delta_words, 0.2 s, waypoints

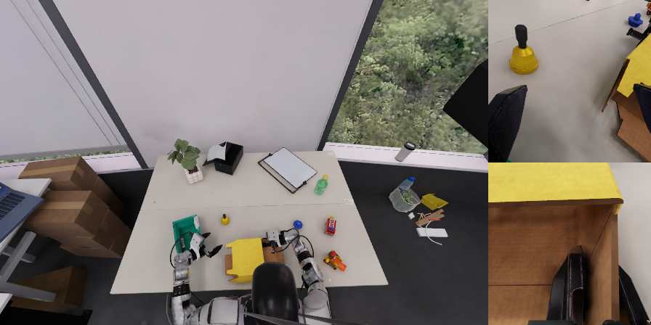R 60 1017 349, -93 37 -5, -5 0 100, 7. L -145 949 342, 70 35 62, 70 -20 -68, 84. Camera 1039, -1 76 65, 100 1 0

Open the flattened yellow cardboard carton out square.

R down 2 near 6 tipnear 1 close 7
